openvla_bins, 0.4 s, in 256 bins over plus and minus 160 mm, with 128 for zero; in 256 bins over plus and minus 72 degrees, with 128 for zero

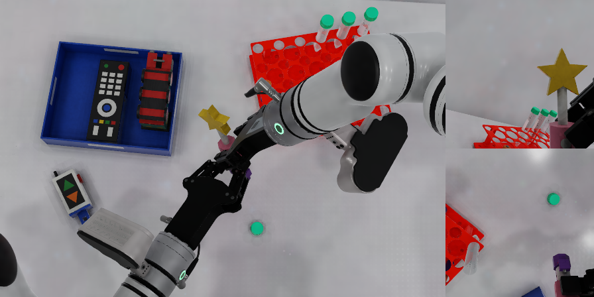R 14 -4 755, -40 19 90, -54 74 -40, 41. L 15 19 788, 53 -74 41, 78 25 -57, 24. Camera 932, 0 -27 -96

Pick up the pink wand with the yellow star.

125 130 135 128 128 128 0 128 128 128 128 128 128 0
